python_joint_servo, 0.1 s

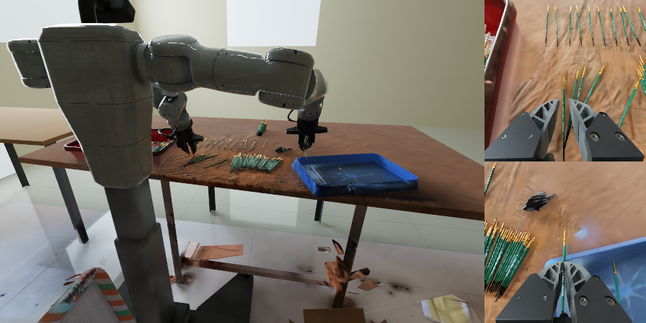R joints -165 -21 156 -96 54 54 27, 297 -576 79, 35 -5 -93, 4 -100 7, 4. L joints -5 -95 29 -111 -157 -33 73, 290 -97 35, 45 -2 -89, -3 -100 0, 15. Camera -618 -468 416, 90 14 -40, 16 -99 0
right.servo_j([-2.879, -0.375, 2.726, -1.683, 0.942, 0.944, 0.478])
right.gripper.move(0.004)
left.servo_j([-0.094, -1.656, 0.503, -1.936, -2.746, -0.584, 1.278])
left.gripper.move(0.015)

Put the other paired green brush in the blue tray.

right.servo_j([-2.990, -0.396, 2.808, -1.535, 0.766, 0.785, 0.674])
right.gripper.move(0.000)
left.gripper.move(0.014)
